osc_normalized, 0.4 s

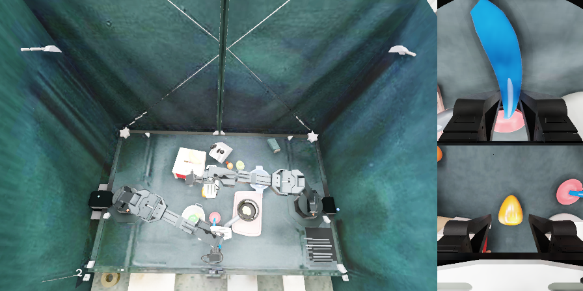R 57 31 122, 0 -1 -100, -100 0 0, 54. L -125 14 15, 29 2 -96, -9 100 0, 20. Camera -239 21 1207, 43 -1 -90, 3 -100 3

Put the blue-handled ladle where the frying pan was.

[0.000, 0.000, 0.000, 0.000, 0.000, 0.000, -1.00, -0.008, -0.019, 0.019, -0.015, 0.008, -0.004, -0.58]
